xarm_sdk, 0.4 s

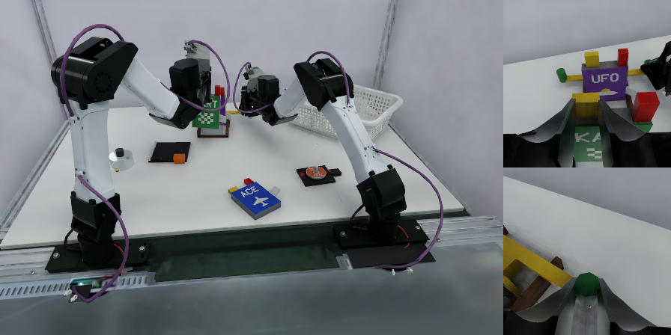R 624 -54 54, 91 38 -14, 38 -92 0, 22. L 452 88 202, 99 -11 4, -11 -99 -8, 24. Camera -575 52 607, 82 -9 -56, -11 -99 0
right.set_servo_cartesian([623.7, -53.6, 54.2, -179.6, -82.1, 22.2])
right.set_gripper_position(200)
left.set_servo_cartesian([451.7, 88.1, 202.1, -63.4, -84.7, -122.9])
left.set_gripper_position(220)

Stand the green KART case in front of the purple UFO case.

right.set_gripper_position(0)
left.set_servo_cartesian([514.6, 79.2, 229.1, -0.5, -82.0, -186.2])
left.set_gripper_position(1)
